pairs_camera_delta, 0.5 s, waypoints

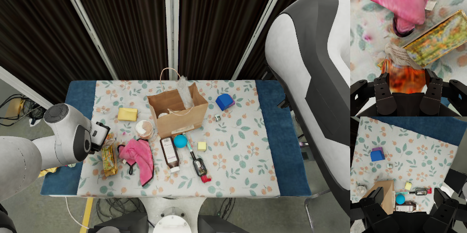R 264 -69 500, 1 39 92, 29 88 -37, 80. L -334 117 839, 2 39 92, -30 88 -37, 53. Camera 880, -1 -39 -92

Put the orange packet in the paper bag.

R: position x=+0 y=-1 z=+1 rotation rx=-0.1 ry=-0.1 rz=+0.0 grip=+1 | L: position x=-1 y=+2 z=+4 rotation rx=-0.1 ry=-0.1 rz=-0.2 grip=-40
